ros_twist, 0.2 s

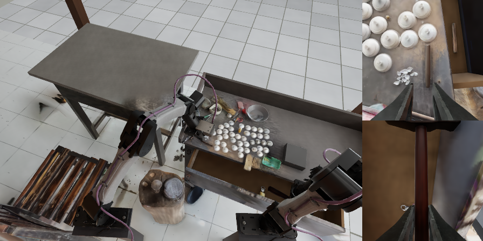R 112 -463 -32, -3 5 -100, -95 30 4, 16. L 370 -74 36, -19 -47 -86, -90 43 -4, 23. Camera -122 1 881, 57 3 -82, 4 -100 0

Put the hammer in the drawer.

right_twist: {linear: {x: 0.002, y: 0.000, z: -0.106}, angular: {x: -0.03, y: -0.01, z: 0.00}}
right_gripper: {position: 0.000}
left_twist: {linear: {x: 0.000, y: -0.001, z: -0.010}, angular: {x: 0.00, y: 0.00, z: 0.00}}
left_gripper: {position: 0.021}
